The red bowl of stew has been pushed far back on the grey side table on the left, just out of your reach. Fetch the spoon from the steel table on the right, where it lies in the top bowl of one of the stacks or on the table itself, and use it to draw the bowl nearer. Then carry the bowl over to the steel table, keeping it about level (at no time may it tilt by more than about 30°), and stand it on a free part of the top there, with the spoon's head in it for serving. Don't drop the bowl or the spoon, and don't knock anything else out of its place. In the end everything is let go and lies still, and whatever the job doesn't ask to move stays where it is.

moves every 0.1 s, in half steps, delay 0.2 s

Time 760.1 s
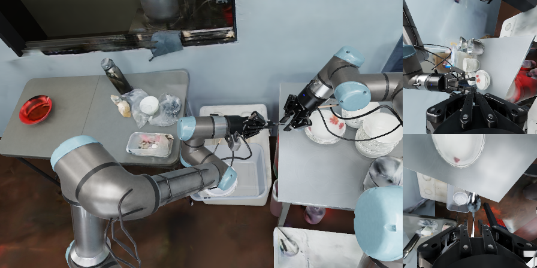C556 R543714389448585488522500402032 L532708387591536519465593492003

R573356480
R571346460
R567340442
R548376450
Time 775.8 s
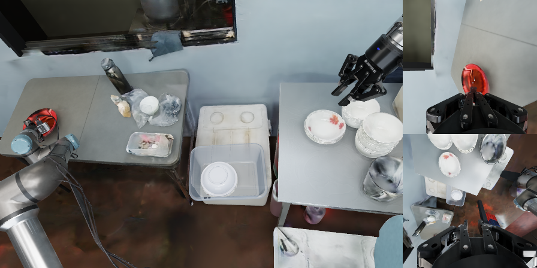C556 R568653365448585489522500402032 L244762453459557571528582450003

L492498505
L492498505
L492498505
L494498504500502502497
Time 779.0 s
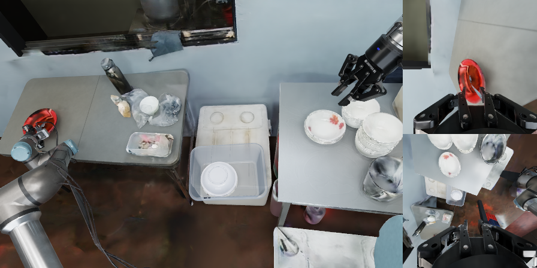C556 R568653365448585489522500402032 L239772450460556573527583451040

L510540481
L510544481
L509548483
L507550487
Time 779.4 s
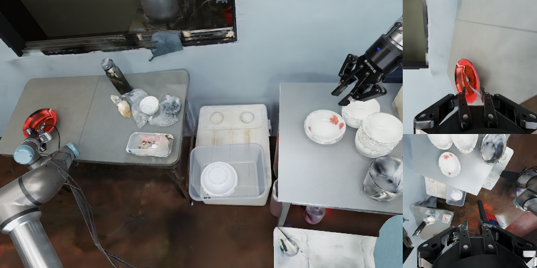C556 R568653365448585489522500402032 L240776448460556572527583451040

L505552490
L505552492
L503550492
L503544494
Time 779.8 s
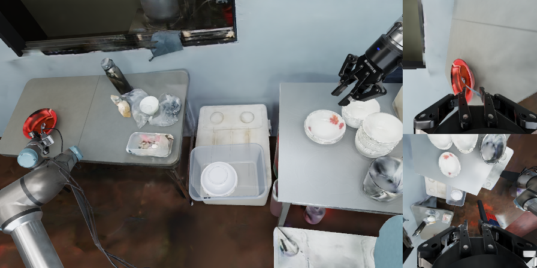C556 R568653365448585489522500402032 L241782447460556572527583451040

L510532499
L518522504
L527512512
L538508519
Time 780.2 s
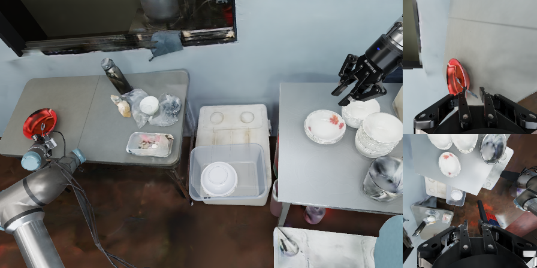C556 R568653365448585489522500402032 L241786446460556572527583451040

L531506515
L532502519500496498500
L530496522500494498500
L524494520500492498500
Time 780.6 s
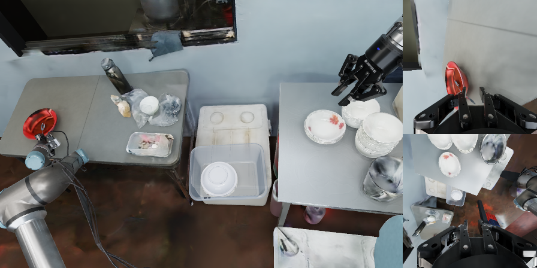C556 R568653365448585489522500402032 L244787448460556572527583451040

L518488525500484496500
L512486527498478494500
L510486527497476492500
L506482528497472492495
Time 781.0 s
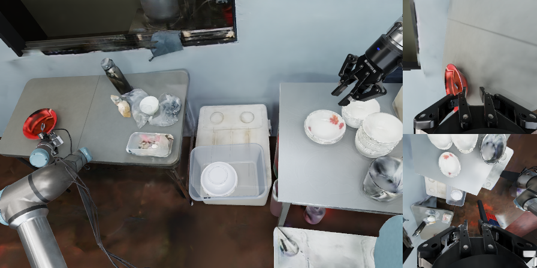C556 R568653365448585489522500402032 L247788450458557570530582452040

L502480528497472492495
L500480526497470492495
L500482524498472494490
L500484520500478496500
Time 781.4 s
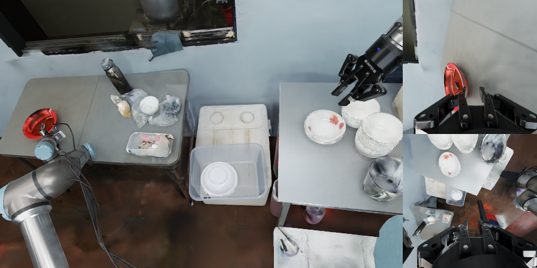C556 R568653365448585489522500402032 L248787453452560565538580454038

L500484518500480496500
L500484518500482496500
L499486516498482496500
L501488516498484494500
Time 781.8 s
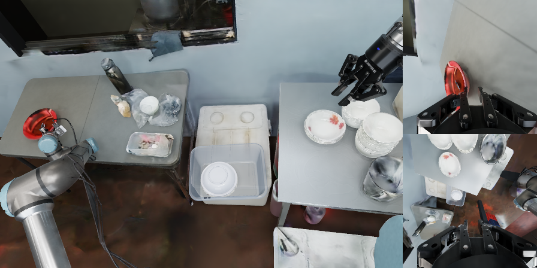C556 R568653365448585489522500402032 L247786455447561558545579458030

L501488514498484496500
L501488514498486496500
L501488514500486496500
L501488512500490498500
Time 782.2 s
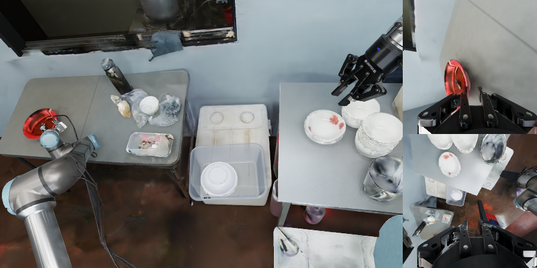C556 R568653365448585489522500402032 L247785457444563554550577461030

L501490510500490498500
L501492510500490498500
L501494510500490498500
L501494510498490496500
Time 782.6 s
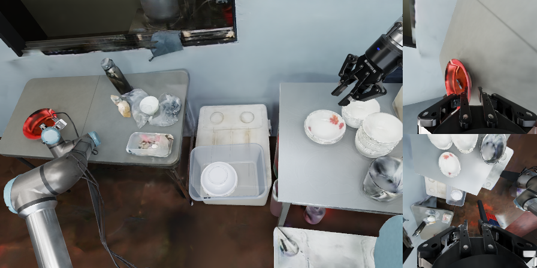C556 R568653365448585489522500402032 L247784458442564551552577463030

L503496508498492496500
L503498508498492496500
L503498508498492498500
L503496508498490498500
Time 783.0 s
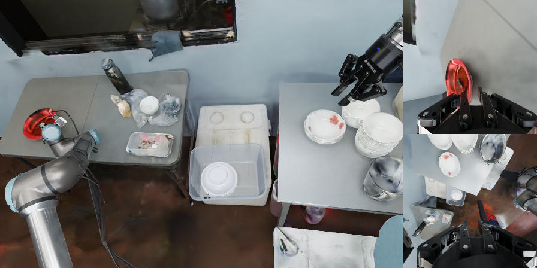C556 R568653365448585489522500402032 L247783459441565549555576465030

L501498508498490498500
L501498508498490498500
L503498508500492498500
L502500506
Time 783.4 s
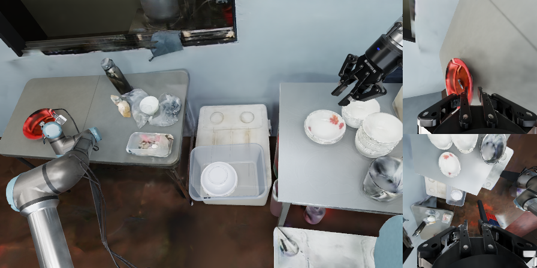C556 R568653365448585489522500402032 L247783460440566546557575467030

L502500504
hold
hold
hold
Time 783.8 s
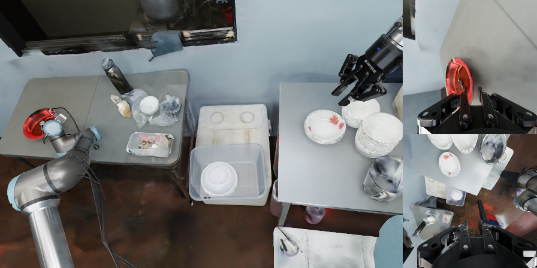C556 R568653365448585489522500402032 L247783460439566545558575468030

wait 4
L496506502
L492510505
L489512507
L487514509
L485514509
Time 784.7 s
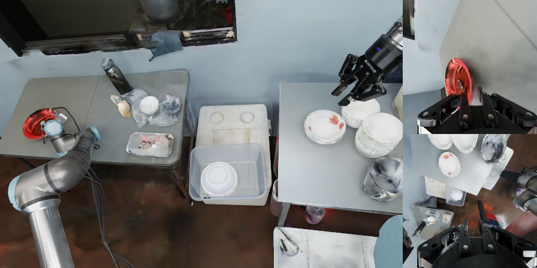C556 R568653365448585489522500402032 L247783461439566544558575468030

L485512507
L485512507
L486510505
L488510505500500500492
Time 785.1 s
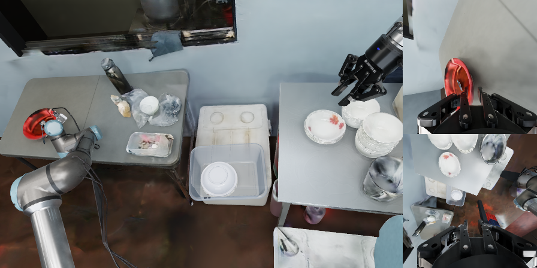C556 R568653365448585489522500402032 L245785462439566544558575468030

L488510505500500500492
L490508505500500500492
L490508503
L490506503
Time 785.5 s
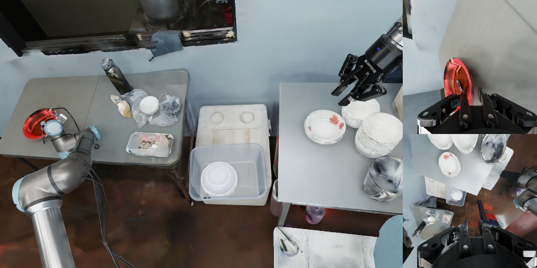C556 R568653365448585489522500402032 L244786463439566544558575468024

L492506503
L492506503
L492506503
L492506503
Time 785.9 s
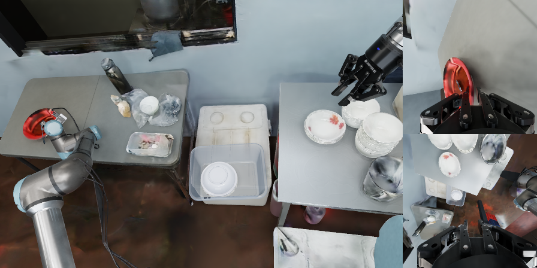C556 R568653365448585489522500402032 L244787464439566544558575468022

L492506503500500500494
L492506503500500500494
L492504501500500500494
L492504501
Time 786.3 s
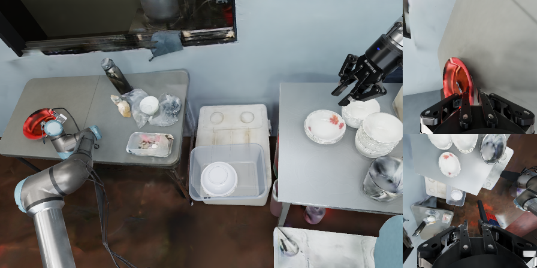C556 R568653365448585489522500402032 L243788464439566544558575468022

L492504501500500500492
L492504501500500500493
L494504501500500500493
L494502501500500500484
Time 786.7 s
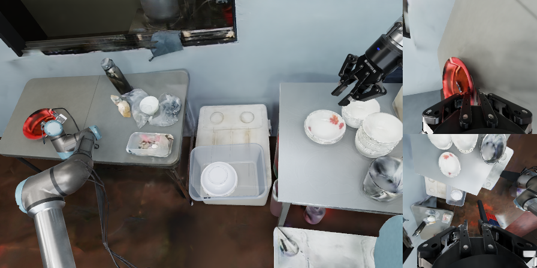C556 R568653365448585489522500402032 L242788464439566544558575468015

L496502500500500500489
L498504498500500500491
L498502498500500500491
L500504498
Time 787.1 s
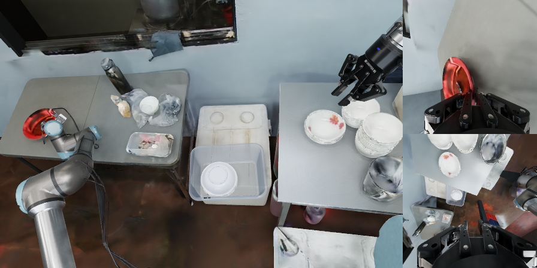C556 R568653365448585489522500402032 L242788465439566545558575468004

L500504498
L500504498
L500504498
L500504498
L500504498
L500504498
L500504498
L500504498
L500504498
L500504498
L500504498
L500504498
L500504498
L500504498
L500498498
L500494498
L502478496
L502464496
L507438489
L511414485
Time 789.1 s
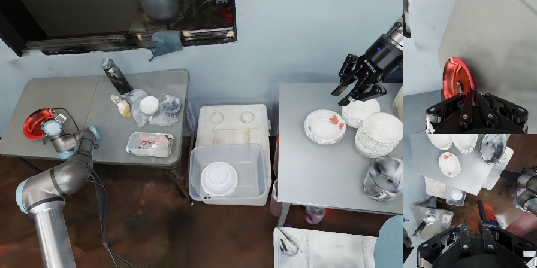C556 R568653365448585489522500402032 L242788465439566545558575468004

L522388474500500500496
L531376463
L546366446498500500496
L557358433
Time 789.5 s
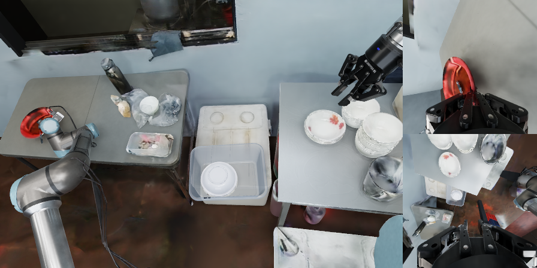C556 R568653365448585489522500402032 L243779462440567544558574467004

L566356420498500500496
L555386435
L558386431498500500496
L562384427
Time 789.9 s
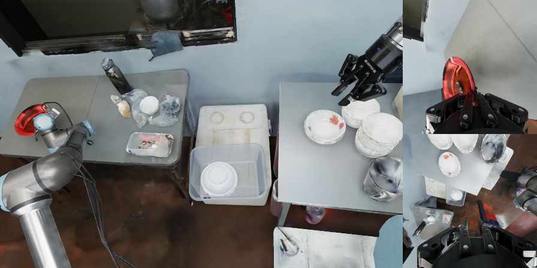C556 R568653365448585489522500402032 L249766455440567543559574466004

L569374418498500500496
L573366412
L558392431
L558392429498500500496
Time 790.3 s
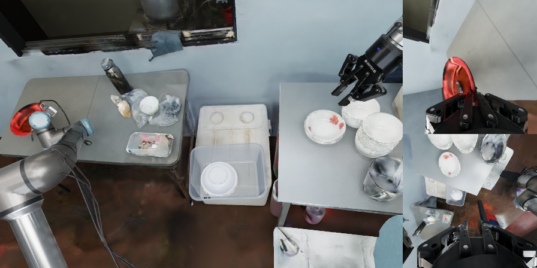C556 R568653365448585489522500402032 L257751445440568542559573465004

L553404435
L551406438
L544418446498500500496
L537432457
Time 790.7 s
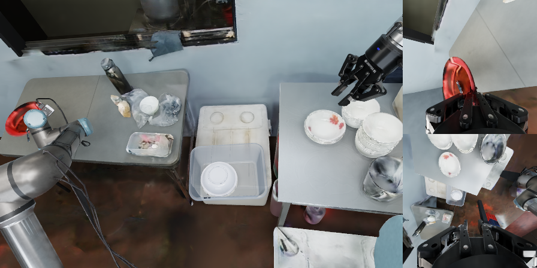C556 R568653365448585489522500402032 L264740437440569541559572464004

L526450470
L516466481
L509476489
L506484496
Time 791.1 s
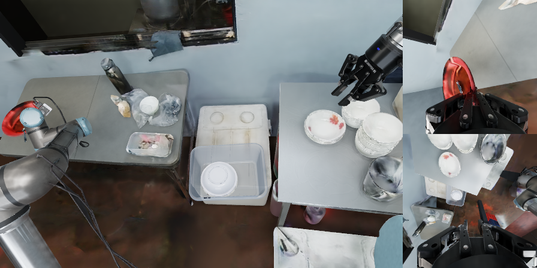C556 R568653365448585489522500402032 L268733432440569541559572463004

L504488498
L502490500
L500494500
L500496500
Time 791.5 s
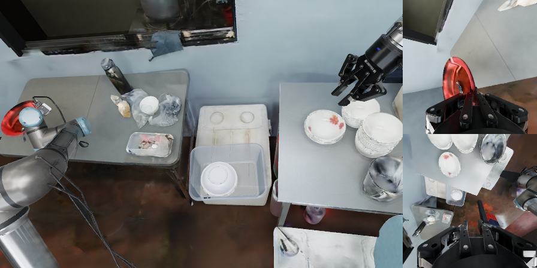C556 R568653365448585489522500402032 L268732431440569541559572463004

hold
hold
hold
hold
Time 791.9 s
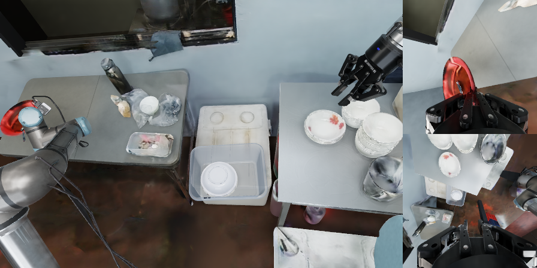C556 R568653365448585489522500402032 L269731431440569541559572464004

hold
L509504507
L540504525500506500496
L589508553500512500496
L650512584500522500496
L718514612500532500496
L689510595500528500496
L742510608500534500496
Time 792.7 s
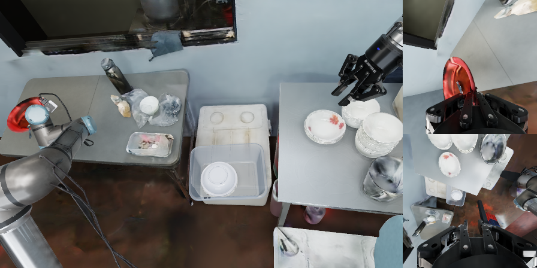C556 R568653365448585489522500402032 L280732439443569544556572460004

L799514613500542500496
L753512591500536500496
L692508564500526500496
L742510566500534500496
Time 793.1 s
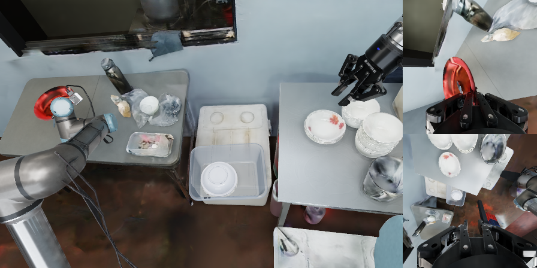C556 R568653365448585489522500402032 L311734452450569553550572452004

L823514567500544500496
L784512555500540500496
L722508538500530500496
L777512527500538500496
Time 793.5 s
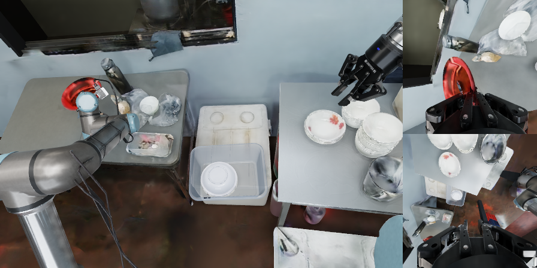C556 R568653365448585489522500402032 L342735460459569559542572445004

L712508516500528500496
L820514505500544500496
L755510499500534500496
L847514477500548500496
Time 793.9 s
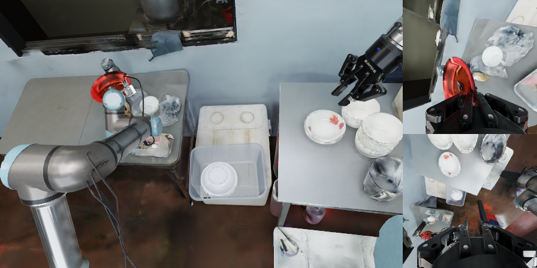C556 R568653365448585489522500402032 L371737464467569565534572440004

L771510475500538500496
L703508477500528500496
L773512449500540498496
L711508456500530498496
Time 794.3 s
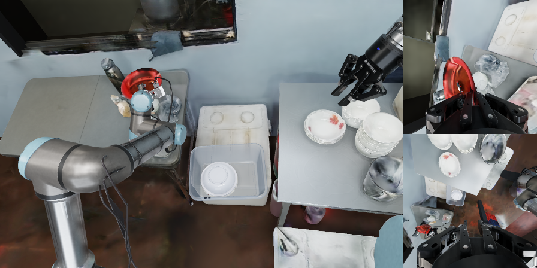C556 R568653365448585489522500402032 L406738462479569569523572435004

L814514413500546498496
L751510425500538500496
L827514378500550500496
L752510399500540500496
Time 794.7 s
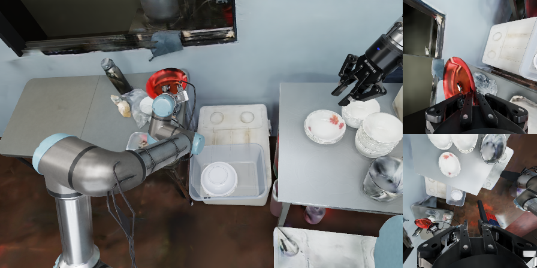C556 R568653365448585489522500402032 L432739457488569571515572433004

L688508420500530500496
L738510376500538500496
L682508400500530500496
L759512338500544500496
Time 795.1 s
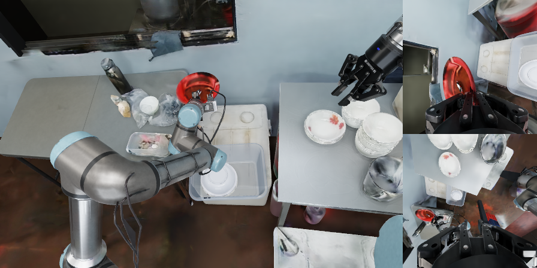C556 R568653365448585489522500402032 L463741445500569572504572431004

L704510367500536500496
L755512310500548500496
L694510347500536500496
L730512296500546498496
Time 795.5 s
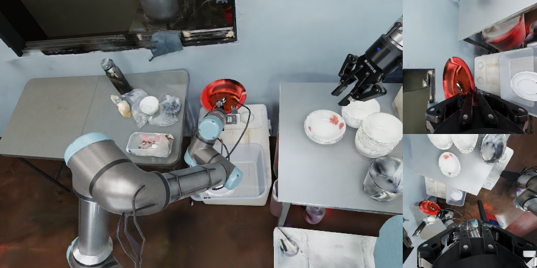C556 R568653365448585489522500402032 L493742428513569571491572431004

L671510339500534498496
L697512293500544498496
L645508339500532500496
L663510296500540500496
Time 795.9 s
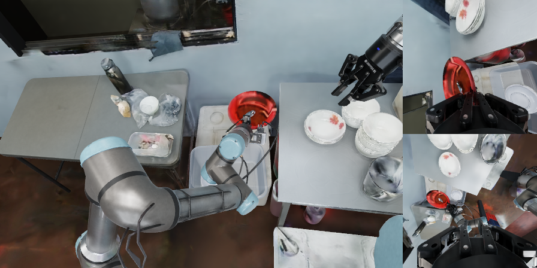C556 R568653365448585489522500402032 L516744409524569568482572433004

L669510265500544500496
L634508306500536500496
L631508288500540500496
L617508291500538500496
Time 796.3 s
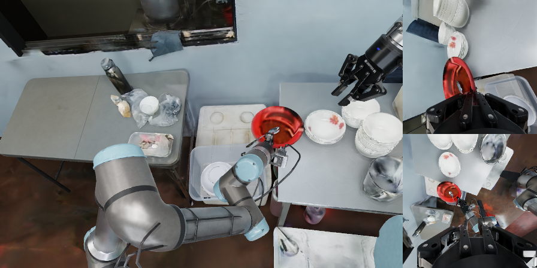C556 R568653365448585489522500402032 L535745385535569563471572437004

L605508294500536500496
L587508316500532500496
L564506358500524500496
L540504406500516500496
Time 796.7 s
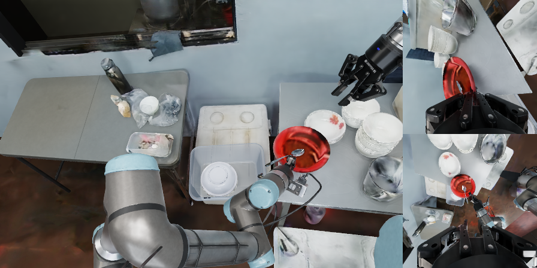C556 R568653365448585489522500402032 L550746361544569557462572443004

L522502446500510500496
L510500473
L505500488
L501500494
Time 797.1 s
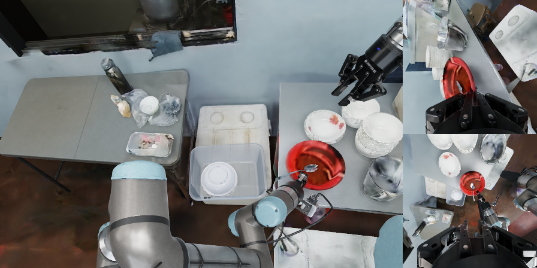C556 R568653365448585489522500402032 L557747347549569553457572446004

hold
hold
hold
hold
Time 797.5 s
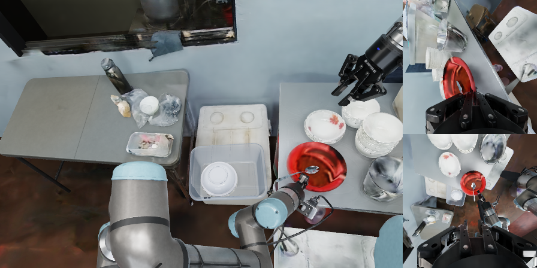C556 R568653365448585489522500402032 L557747346549569553457572446004

L500522500
L500564500
L500588500
L498582500
L498560500
L498538500
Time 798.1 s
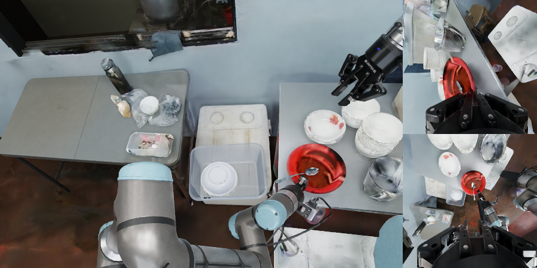C556 R568653365448585489522500402032 L557753346550569553457572446004

L498522500
L500514502
L500508502
hold
